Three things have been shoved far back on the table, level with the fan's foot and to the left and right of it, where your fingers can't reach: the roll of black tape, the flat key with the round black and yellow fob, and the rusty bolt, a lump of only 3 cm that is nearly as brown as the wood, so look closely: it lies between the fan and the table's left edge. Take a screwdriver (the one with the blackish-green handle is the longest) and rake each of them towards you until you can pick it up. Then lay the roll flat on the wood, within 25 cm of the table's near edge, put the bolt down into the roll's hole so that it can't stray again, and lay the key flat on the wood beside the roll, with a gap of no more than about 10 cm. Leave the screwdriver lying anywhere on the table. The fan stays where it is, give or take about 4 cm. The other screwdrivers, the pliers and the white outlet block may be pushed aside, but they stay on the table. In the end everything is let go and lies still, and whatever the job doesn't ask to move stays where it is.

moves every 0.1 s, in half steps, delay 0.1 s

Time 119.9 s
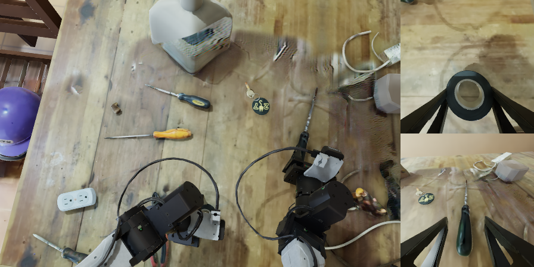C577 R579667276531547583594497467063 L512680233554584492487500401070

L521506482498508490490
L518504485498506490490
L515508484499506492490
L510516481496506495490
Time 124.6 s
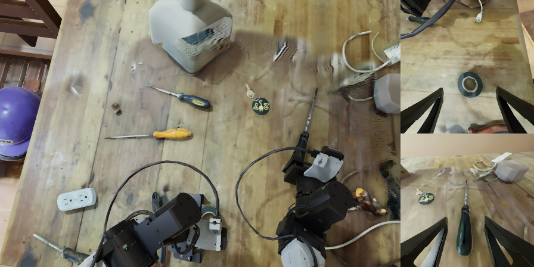C577 R579667276531547583594497467063 L510665235560580503501503400089

R482498519492498503500 L450506580506438498493
R466496540485496505500 L455498580509438495495
R455492557477494508500 L455492580511436494493
R445496565473492508500 L453492583511436494495
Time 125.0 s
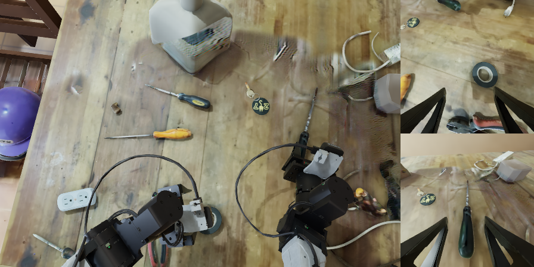C577 R575662284527549583595496470063 L502665245557579523531505405080

R443518555466494512505 L450494584511436494493
R445546543459496515505 L445496584509436495495
R447572541453498517500 L442498581509436495493
R442584540449498518500 L442496581509436495495
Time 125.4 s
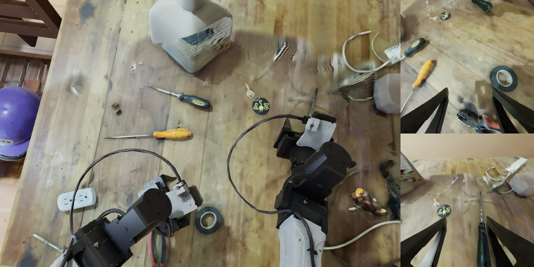C577 R568657294522556580597496476067 L497664253551577538553507415072

R438588540449496518500 L441496579511436494492
R435586538449496518500 L439496577511434494495
R434586536449496516500 L436498576511434494493
R434588535449496516500 L434498577511434494495
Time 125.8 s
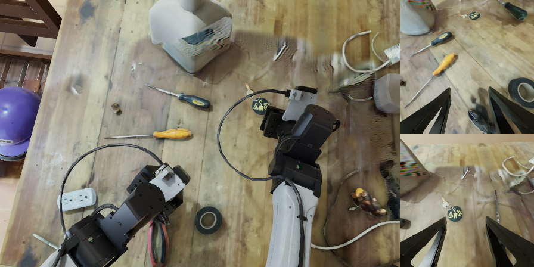C577 R560661306515569571598498482067 L490663263540574554574508433064

R452584509456500514500 L432498578511434494493
R468580482464502511500 L435500579511434496495
R485572463469506509500 L437504580511434496500
R497556474479506506500 L437516578509434497500
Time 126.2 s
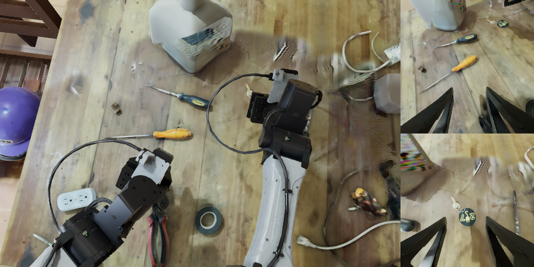C577 R553665309509578562599501485067 L482657273525568569592506460057

R500548483484506504500 L431542574504434501500
R502542487488504502500 L425558570501434504500
R501536491490504502500 L425562568501434504500
R500524494494502500500 L426558565503434503500
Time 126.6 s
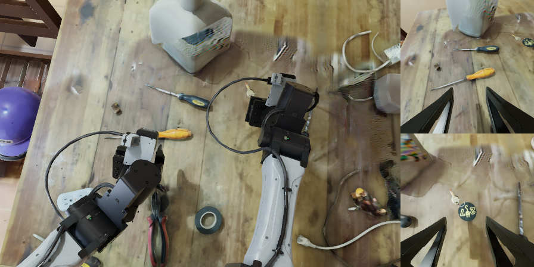C577 R553670307509581558598501483067 L475660283507566574599504487057

R501512497 L425554563504434505500
L422554562504434505500
R499496503 L419556559504434505500
R499496503 L416558556502434506500
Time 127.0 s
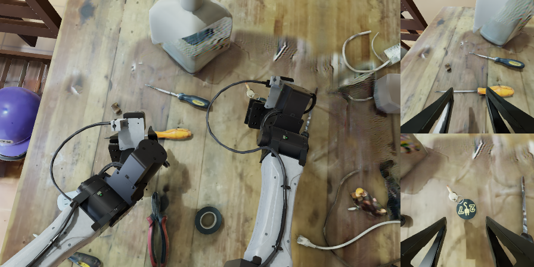C577 R553672307510582557598501482067 L468663294488564576599499516057

R499496503 L418560549503436508500
R501496502 L423558541501442508500
R501496502 L429558528498450511500
R501496502 L441552513496464512500
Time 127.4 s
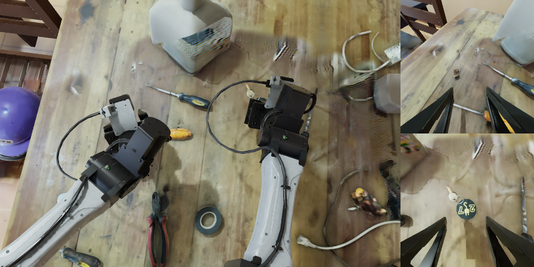C577 R553672307510582557598501482067 L462665301473563573592495538057

R499496503 L445552507497470514500
R499496503 L449550506495472515500
L453550513497474514500
L453552511497474514500
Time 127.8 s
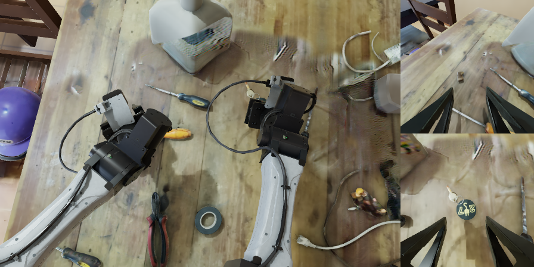C577 R553671307510582557598500482067 L460665304467563570588494547057

L449554506495476515500
L451552507495476515500
L452550509495478515500
L457548505495482517500
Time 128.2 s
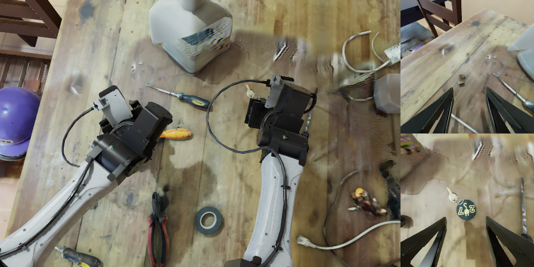C577 R553671307510582557598500482067 L458666306463563568584492553057

L459550498493486517500
L464548494493488517500
L469546496493490517500
L470544498495490517500
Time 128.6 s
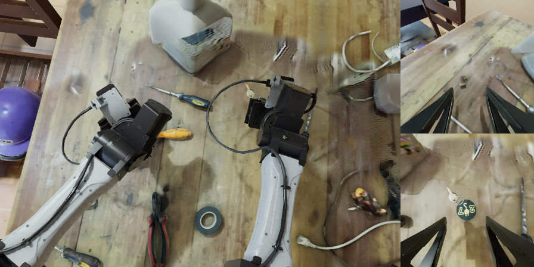C577 R553671307510582557598500482067 L457667306461564567583493555057

L470546498493492517500
L473544495493494515500
L480526497495496510500
L489506500
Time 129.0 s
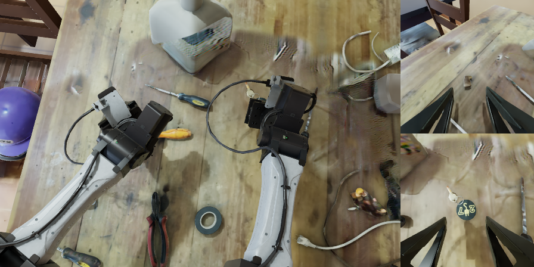C577 R553671307510582557598500482067 L453673305455563563581500558057

L498496501
L502496499
L502496499
hold
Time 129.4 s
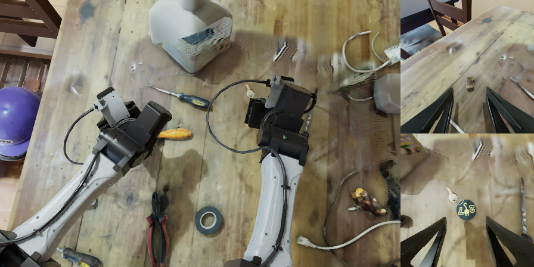C577 R553671307510582557598500482067 L452673305453562563581501559057

hold
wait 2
L504496501
L505494502
L505494502
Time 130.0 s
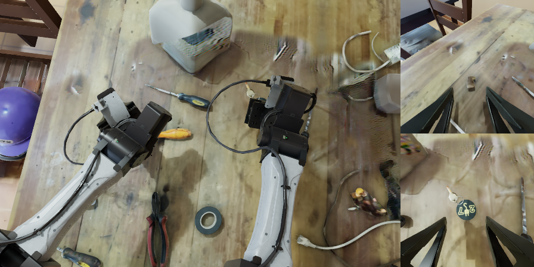C577 R553671307510582557598500482067 L452673305453562563581501559057

L505494502
L505494502
L503494503
L503494503
L503494501
L503494501
L503494501
L503494501
L502494499
L502496499
hold
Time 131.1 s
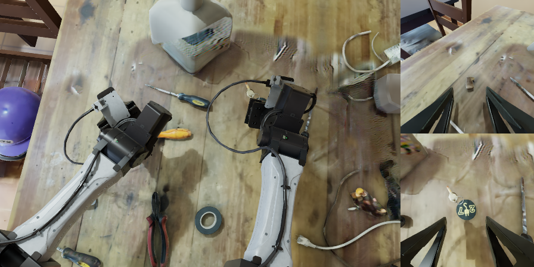C577 R553671307510582557598500482067 L452673305454562563581501559057

hold
R503520509
R504536516
R504548522
R505556526
R506562521
R504556516
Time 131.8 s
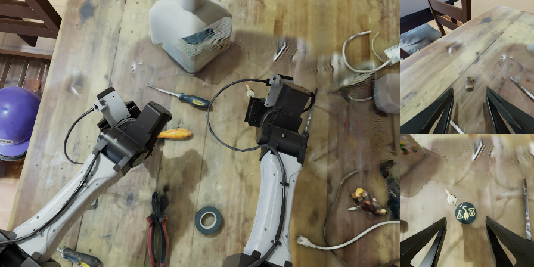C577 R554675310510581557598500482067 L453673305454562563581500558057

R503546514
R502538516
R502538518
R502540516
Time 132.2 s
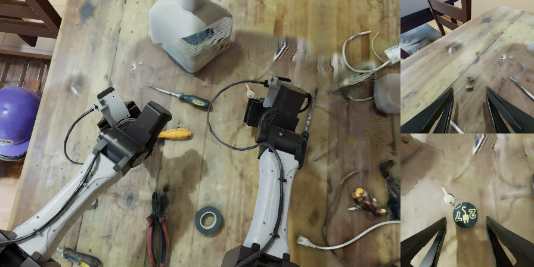C577 R554679311510581557598500482067 L453673305454562563581500558057

R501544515
R500542511
R500534511
R499528509
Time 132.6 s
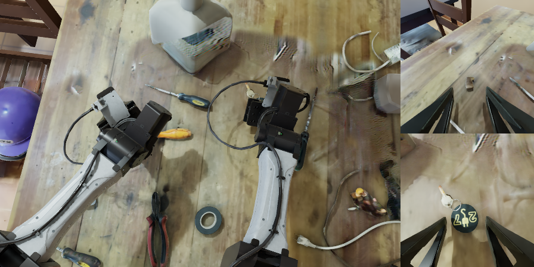C577 R555681311510581557598500482067 L453672305454562563581500558057

R499524509
R499526509
R499526509
R498524505
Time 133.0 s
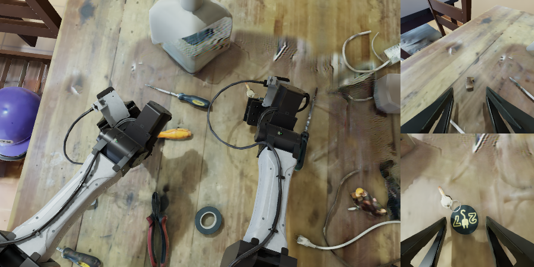C577 R555682312510581558598500482067 L453672305454562563581500558057

R496518501
R498506501
hold
hold
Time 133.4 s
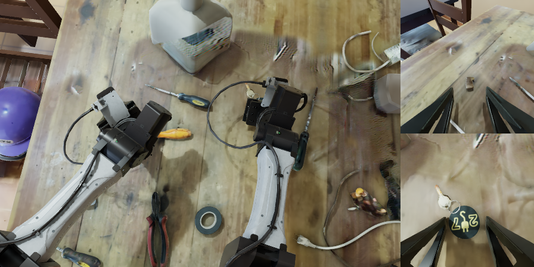C577 R555684312510581557598500482067 L453673305454562563581500558057

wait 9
R499502498498500501495
R499502498498500501495
R499502498498500501492
R499502496498500501492
R499502496498500501492
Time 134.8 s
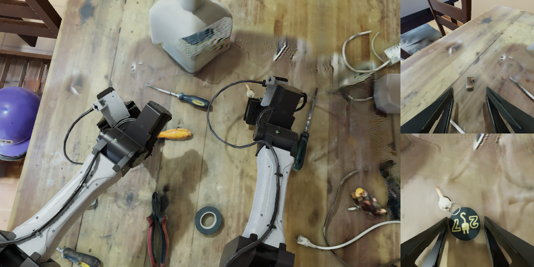C577 R555684313510581558598500482058 L453673305454562563581501558057

R499502496498500501492
R501502496498500501492
R499502496498500501492
R499502496498500501492
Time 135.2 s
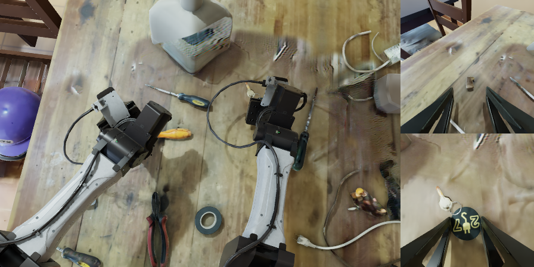C577 R555684313510581558598500482051 L453673305454562563581501558057

R499502496498500501495
R501502496498500501495
R499502496498500501506
R499502496
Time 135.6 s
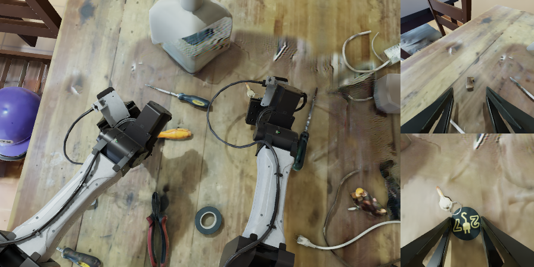C577 R555684313510581558598500482051 L453673305454562563581501558057

R499502496
R499502496
R499502496
R499502496
R501502496
R499502496
R499502496
R499502496
hold
R497458486
R496416476
R493388456
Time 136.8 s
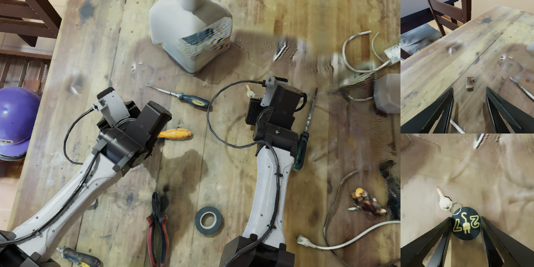C577 R554684310509583555598501482051 L453673305454562563581501558057

R492364450506502498500
R495368446515506495500
R501380449523508492500
R505406460524508491500
